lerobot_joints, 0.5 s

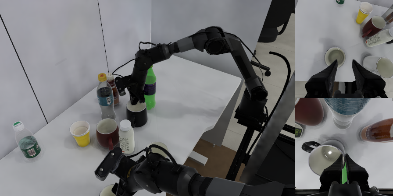R joints 33 127 -99 -2 55 -23, 414 -55 78, 17 9 -98, 81 -57 9, 7. L joints -4 51 -20 -4 32 -7, 200 285 133, 50 -7 -86, 8 -99 12, 41. Camera -41 519 754, 41 -62 -67, -83 -56 0
{"right_j1.pos": 33.2, "right_j2.pos": 127.3, "right_j3.pos": -98.9, "right_j4.pos": -1.9, "right_j5.pos": 55.1, "right_j6.pos": -22.8, "right_grip.pos": 7, "left_j1.pos": -4.3, "left_j2.pos": 51.1, "left_j3.pos": -19.7, "left_j4.pos": -4.0, "left_j5.pos": 31.6, "left_j6.pos": -6.9, "left_grip.pos": 42}

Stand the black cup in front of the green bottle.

{"right_j1.pos": 33.3, "right_j2.pos": 125.2, "right_j3.pos": -102.3, "right_j4.pos": -1.9, "right_j5.pos": 60.5, "right_j6.pos": -23.2, "right_grip.pos": 0, "left_j1.pos": -4.3, "left_j2.pos": 51.0, "left_j3.pos": -19.8, "left_j4.pos": -4.0, "left_j5.pos": 31.8, "left_j6.pos": -7.1, "left_grip.pos": 42}
